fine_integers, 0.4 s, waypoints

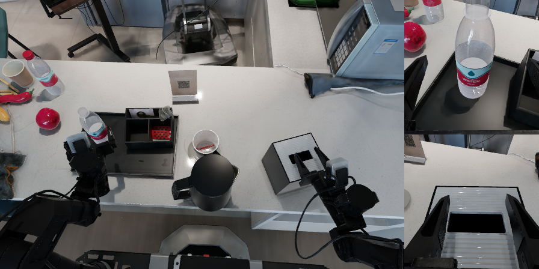R 344 -260 191, 93 33 -16, 34 -94 0, 56. L 374 365 174, 89 41 -21, 42 -91 0, 100. Camera 67 18 855, 44 2 -90, 6 -100 0
34393,-25983,19108,-22067,-3782,-18690,5584,37450,36497,17395,-22018,-4805,-17729,10042

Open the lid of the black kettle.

34425,-25980,20298,-21960,-3738,-18842,5610,37462,36489,17428,-22018,-4805,-17729,10062
